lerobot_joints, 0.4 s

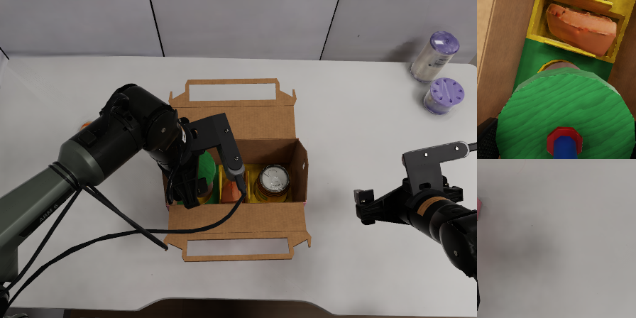R joints 12 58 -31 -4 33 6, 250 -255 190, 56 12 -82, 21 -98 0, 96. L joints -39 95 -79 -3 66 36, 279 79 215, 12 -16 -98, -95 -29 -7, 77. Camera 10 5 863, 40 -1 -91, 0 -100 1
{"right_j1.pos": 12.3, "right_j2.pos": 57.6, "right_j3.pos": -31.5, "right_j4.pos": -4.3, "right_j5.pos": 32.6, "right_j6.pos": 5.6, "right_grip.pos": 96, "left_j1.pos": -38.5, "left_j2.pos": 95.4, "left_j3.pos": -78.8, "left_j4.pos": -3.4, "left_j5.pos": 66.5, "left_j6.pos": 35.8, "left_grip.pos": 77}

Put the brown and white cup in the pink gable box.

{"right_j1.pos": 12.3, "right_j2.pos": 57.6, "right_j3.pos": -31.5, "right_j4.pos": -4.3, "right_j5.pos": 32.6, "right_j6.pos": 5.6, "right_grip.pos": 97, "left_j1.pos": -37.3, "left_j2.pos": 101.2, "left_j3.pos": -81.2, "left_j4.pos": -3.3, "left_j5.pos": 68.5, "left_j6.pos": 36.2, "left_grip.pos": 66}
